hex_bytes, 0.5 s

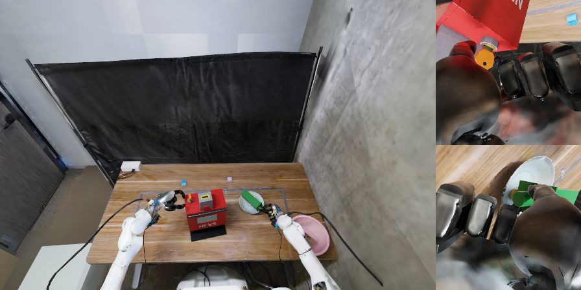R 282 1228 650, -73 54 42, -69 -53 -50, 17, tips 6 -144 241, 6 -170 241, 13 -140 144, 30 -147 140, 45 -146 122. L -179 1024 587, 69 71 15, -21 0 98, 34, tips -41 137 239, -41 180 239, -17 145 148, 0 151 137, 18 158 128. Camera 1340, 0 71 71, 100 -1 0

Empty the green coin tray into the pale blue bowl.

78984A795B257F8489FFF800800800800800800800800800800800800800800800800800800800800800A86800800800800800800800800800800800800800800800
